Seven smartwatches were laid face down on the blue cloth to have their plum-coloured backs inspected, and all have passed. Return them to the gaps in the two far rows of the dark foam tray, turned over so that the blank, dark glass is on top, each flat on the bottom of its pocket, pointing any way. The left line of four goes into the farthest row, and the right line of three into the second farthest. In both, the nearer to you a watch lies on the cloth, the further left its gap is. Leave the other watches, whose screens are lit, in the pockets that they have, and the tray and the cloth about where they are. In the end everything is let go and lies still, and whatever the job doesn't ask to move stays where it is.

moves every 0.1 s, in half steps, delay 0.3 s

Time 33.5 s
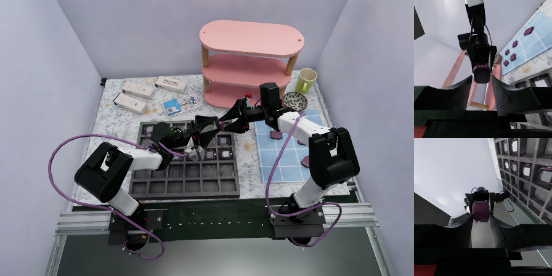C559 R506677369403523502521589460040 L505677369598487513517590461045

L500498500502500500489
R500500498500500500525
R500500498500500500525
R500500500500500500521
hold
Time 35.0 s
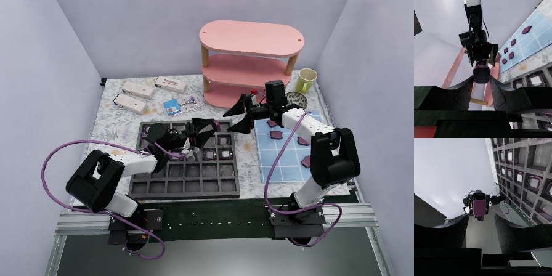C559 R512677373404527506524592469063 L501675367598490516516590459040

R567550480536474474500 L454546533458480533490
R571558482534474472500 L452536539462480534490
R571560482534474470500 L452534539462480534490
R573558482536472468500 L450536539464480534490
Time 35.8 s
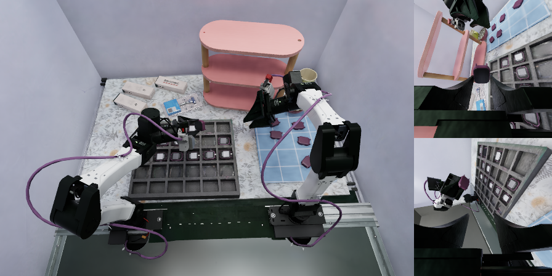C559 R532683375411545507545587520063 L486683373592524531502575434040

R573560492532466468500 L451554543462484534490
R570560496532464470500 L451550543464484534490
R568560498530464470500 L453548543464486534490
R566560502530462470500 L455548541464486534490
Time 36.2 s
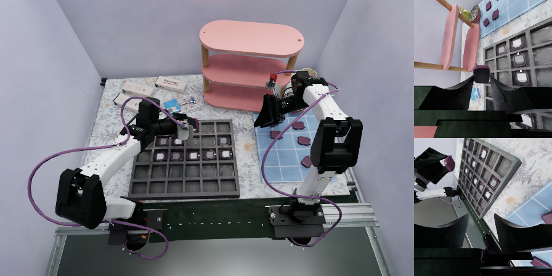C559 R543690377418556508554572543063 L479689379584543533498563423040

R564560504528460470500 L455550541464486534490
R562560504528460470500 L458552539464486534490
R560562506526460470500 L458552537464486534490
R558562506526458470500 L460552534464486534490
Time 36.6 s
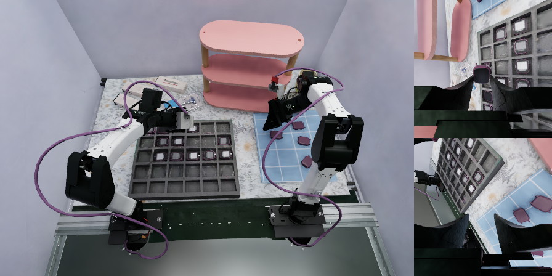C559 R553697380425566509555553565063 L473695386573561530495549413040

R554564507524456471500 L460554532464486532490
R549568511524456471500 L462554528462488532490
R545572511522456473500 L464556524462488534490
R537570510522456475500 L469554518462488532490
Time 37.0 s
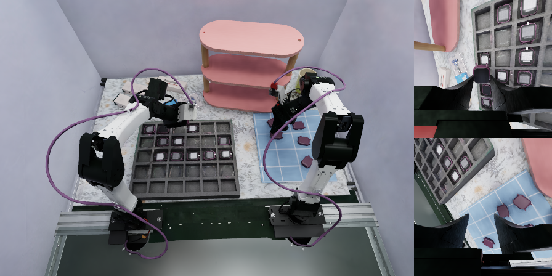C559 R562703383434575509548533581063 L468703392561576523495533406040

R530568504515458477500 L471550508464488530490
R522562497509464483500 L476540499468490524490
R514556495503472486500 L482532495473490520490
R509552491499476490500 L486526493479490515490
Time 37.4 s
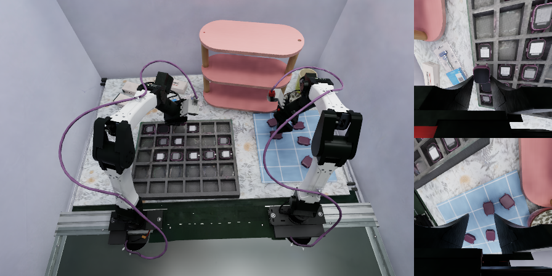C559 R568710388443581511534512593063 L464711398548587514495518402040

R503550486496482492500 L490522495481492513490
R499548482492484494500 L494522496483492511490
R497546480492486496500 L496522498483494509490
R495544482490486495500 L498522496485494509490
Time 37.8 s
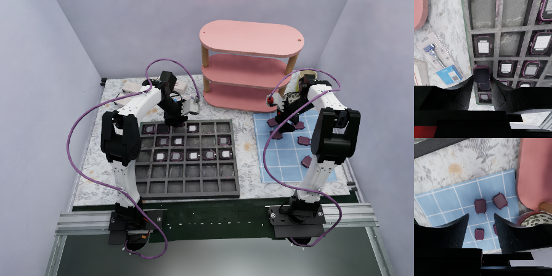C559 R571714392448584512522500597063 L461715398539592506497508400040

R493544480490486495500 L500522494486494507490
R491542475488488497500 L502516494488494505490
R492536471486492499500 L504510496490496503490
R490532469484494499500 L506506496492496504490
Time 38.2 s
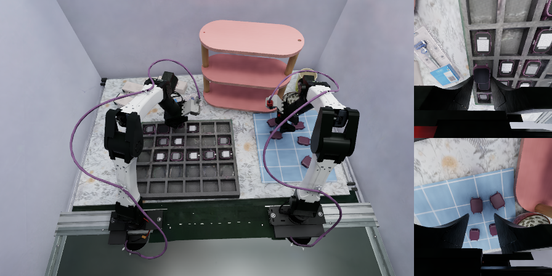C559 R573717393450586513517496598063 L460718399536593503499503400040

R488530467484496501500 L506502496494498502490
R488530465482496501500 L506504496494498502490
R490530465482496501500 L506504496492498502490
R490526469484498501500 L506504496494498502490
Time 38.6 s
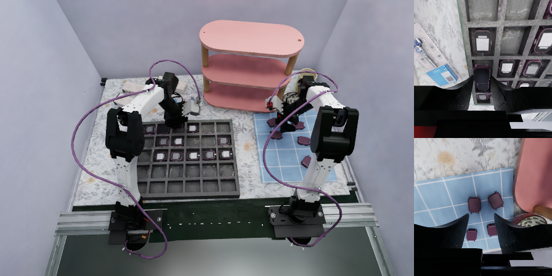C559 R573718394451586513515493599063 L460719398534594501500502400040

R491518475488498501500 L506504494
R493506484492498502500 L502502492
R497498490 L500500496
R498498496
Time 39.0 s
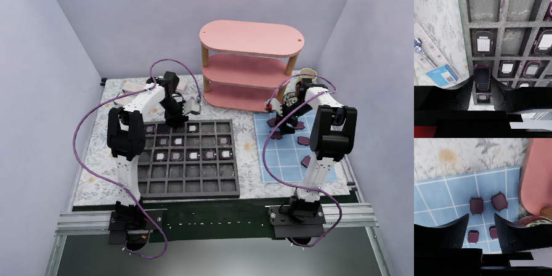C559 R573721392451587509514498599063 L460719399534594500501500400040

hold
R500496502
R500498504
R500498504
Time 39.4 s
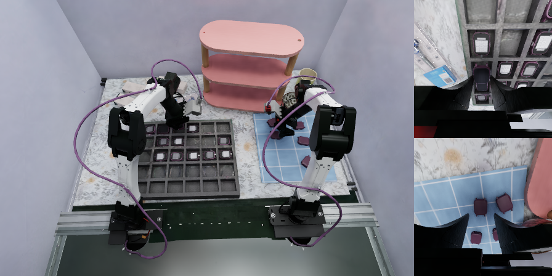C559 R572722390450587506513501599063 L460719398533594499501498400040

R500498506
R500498506
R500498506
R500496506
R500496506
R500496506
R500496506
R500496504
R500496504
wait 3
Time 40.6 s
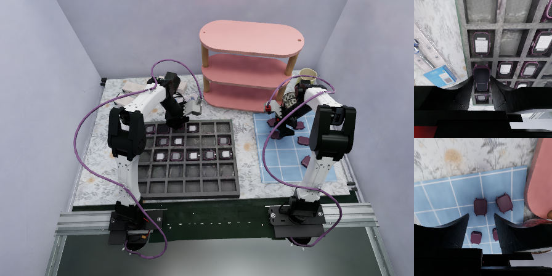C559 R572722390450587506513501599063 L460720398533594499501498400040

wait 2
R500512498 L500512500
R500522494 L498526500
R500534494 L498526500
R499544488 L498524496
R499550488 L498514496
R499550490 L500512496
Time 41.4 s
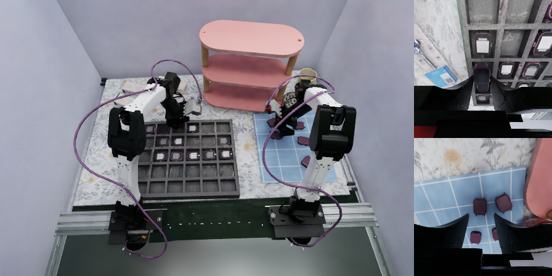C559 R572722391450587506513500599063 L461720398534594500501499400040

R500540494 L498512494
R500528494 L498512492
R500520492 L498512492
R499516490 L498516494
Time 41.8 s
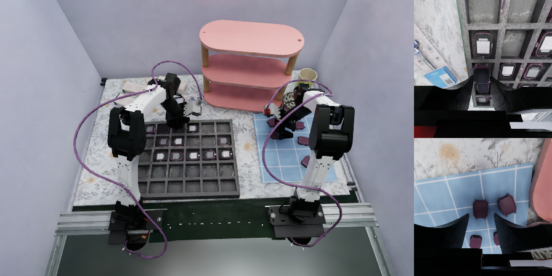C559 R572727390450587506513501599063 L461721399534594500501500400040

R499516486 L498518498
R499514488 L500520500
R498508492 L500522500
R500502498 L502522500
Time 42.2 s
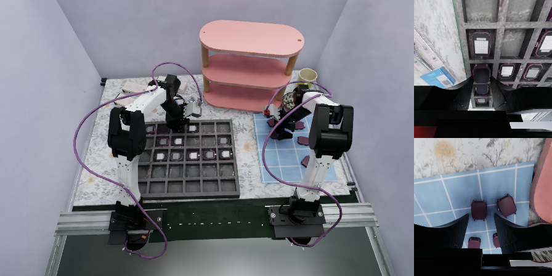C559 R572729391450587507513500599063 L460723398533594499501499400040

L500520502
L500516502
L500510502
L502506500
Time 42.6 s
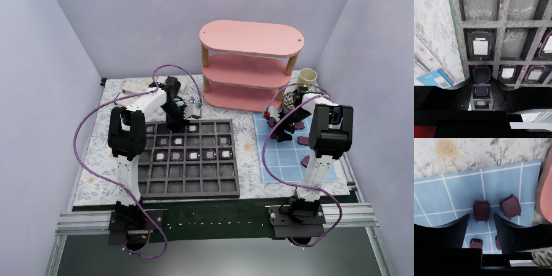C559 R572730389450587506513501599063 L460725397533594499501499400040

L500506500
L500506500
L500506500
L500504498
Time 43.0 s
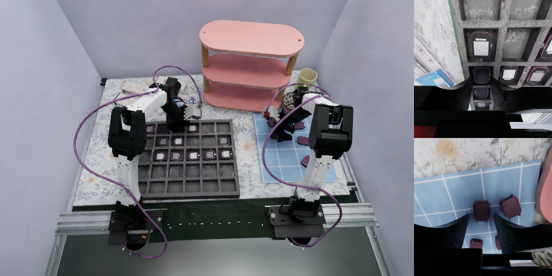C559 R572730389450587506513501599063 L460726398534594499501499400040

hold
hold
hold
hold
R500500502500500500466 L500500500500498500514
